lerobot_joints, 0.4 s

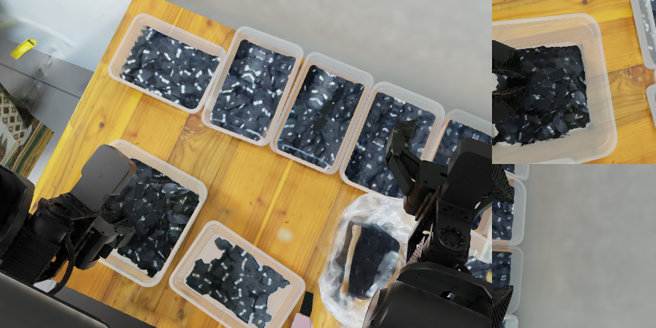R joints 9 -11 3 -100 -7 29 3, 501 -240 129, 83 10 -55, 14 -99 3, 95. L joints 5 45 -55 -117 76 31 60, 167 123 38, 25 -5 -97, -18 -98 0, 11. Camera 178 -88 960, 17 9 -98, 47 -88 0
{"right_j1.pos": 8.7, "right_j2.pos": -10.7, "right_j3.pos": 3.4, "right_j4.pos": -99.9, "right_j5.pos": -7.0, "right_j6.pos": 29.0, "right_j7.pos": 2.8, "right_grip.pos": 100, "left_j1.pos": 4.9, "left_j2.pos": 45.0, "left_j3.pos": -54.7, "left_j4.pos": -117.1, "left_j5.pos": 76.4, "left_j6.pos": 31.5, "left_j7.pos": 60.4, "left_grip.pos": 12}

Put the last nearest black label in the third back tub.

{"right_j1.pos": 8.7, "right_j2.pos": -10.7, "right_j3.pos": 3.4, "right_j4.pos": -99.9, "right_j5.pos": -7.0, "right_j6.pos": 29.0, "right_j7.pos": 2.8, "right_grip.pos": 100, "left_j1.pos": 7.6, "left_j2.pos": 50.0, "left_j3.pos": -53.0, "left_j4.pos": -130.1, "left_j5.pos": 73.3, "left_j6.pos": 31.0, "left_j7.pos": 64.2, "left_grip.pos": 7}
